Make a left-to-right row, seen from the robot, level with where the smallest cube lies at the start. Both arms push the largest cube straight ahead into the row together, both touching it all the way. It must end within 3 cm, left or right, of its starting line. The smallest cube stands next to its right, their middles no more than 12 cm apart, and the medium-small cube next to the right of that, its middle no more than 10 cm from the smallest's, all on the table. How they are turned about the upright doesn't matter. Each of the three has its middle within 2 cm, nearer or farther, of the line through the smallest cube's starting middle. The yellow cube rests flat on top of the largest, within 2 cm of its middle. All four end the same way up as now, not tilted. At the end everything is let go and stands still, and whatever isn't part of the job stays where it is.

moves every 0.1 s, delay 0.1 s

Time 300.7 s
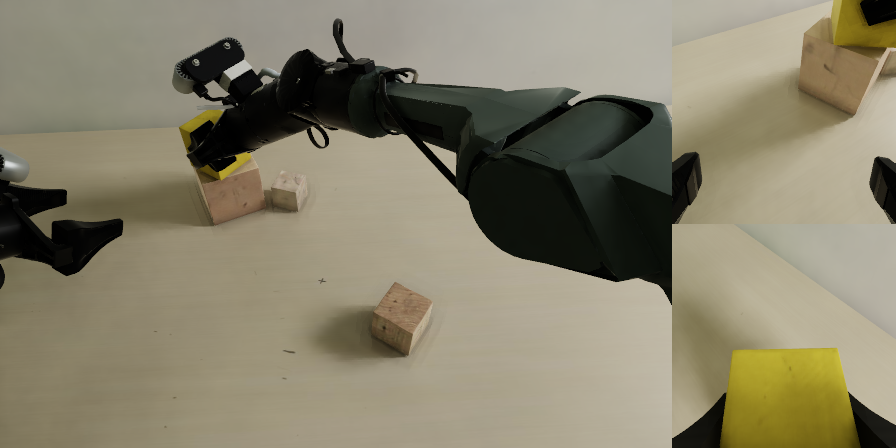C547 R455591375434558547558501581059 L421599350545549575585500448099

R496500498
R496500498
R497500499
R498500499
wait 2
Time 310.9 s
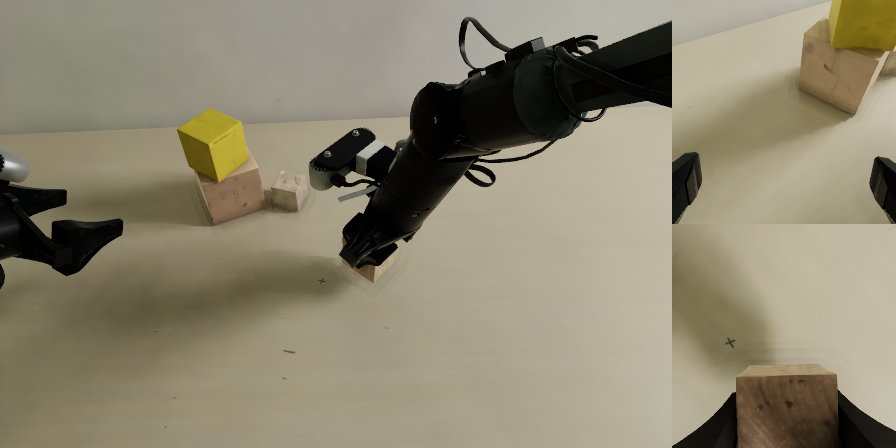C547 R506606343473594522567502575050 L421599350545549575585500448099

R498492544500510499490
R498494544500509499490
R498495545500508498490
R498496544500507498490
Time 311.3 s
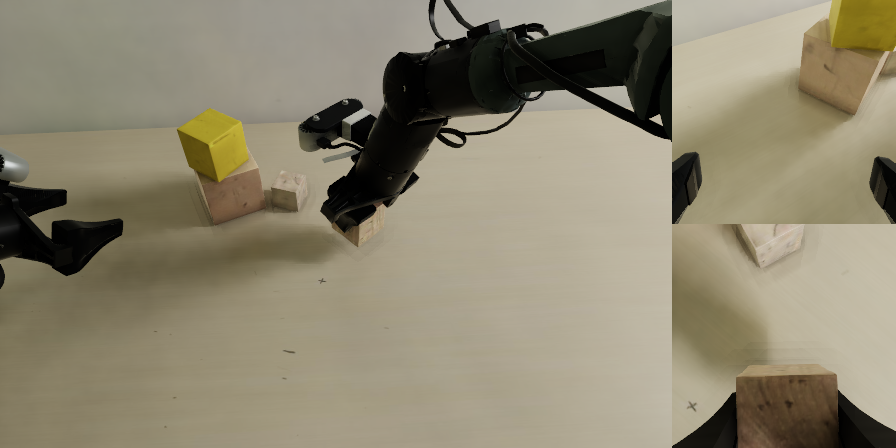C547 R503607357475594524573502568050 L421599350545549575585500448099

R498499539500505498490
R498501533500504499490
R499502527
R500501522
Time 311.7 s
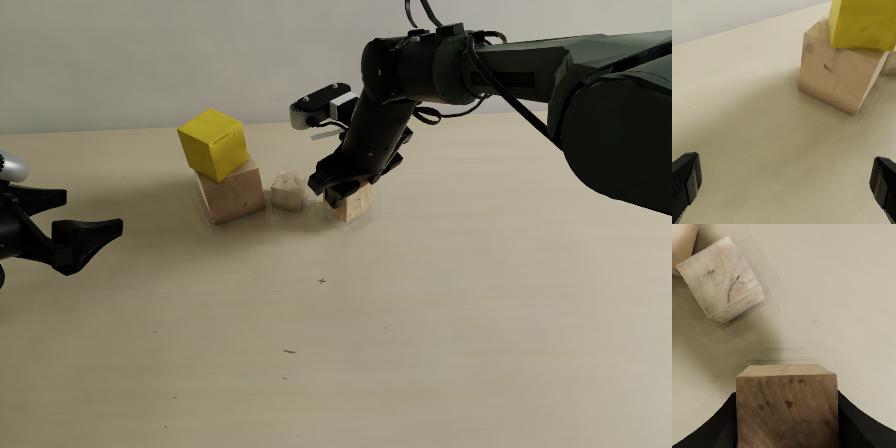C547 R500610368477594524576502565050 L421599350545549575585500448099

R503497515
R505498511
R505498510
R505499510
